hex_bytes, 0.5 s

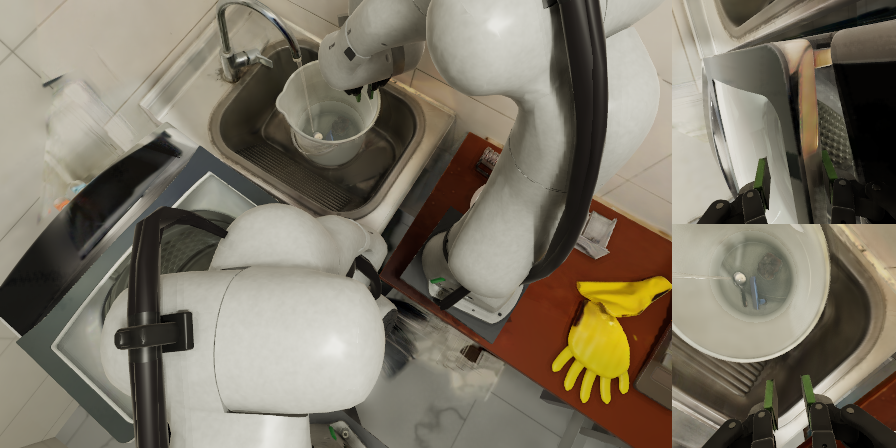R 67 876 583, 0 100 0, 96 0 28, 27. L -138 953 208, -66 56 49, 45 83 -34, 49. Camera 1052, 0 96 28, 100 0 0

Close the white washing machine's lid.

800800800800800800B2980F79C44F7FF7FA80170B
